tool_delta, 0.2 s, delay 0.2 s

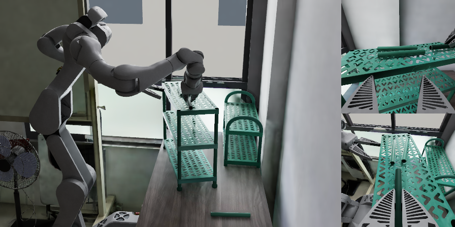R 90 582 1797, -4 71 70, 100 1 5, 16. L -54 629 2047, 93 36 -9, -11 3 -99, 118. Camera 1049, 0 34 94, 100 0 0

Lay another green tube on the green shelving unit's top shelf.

R500499503500500500484
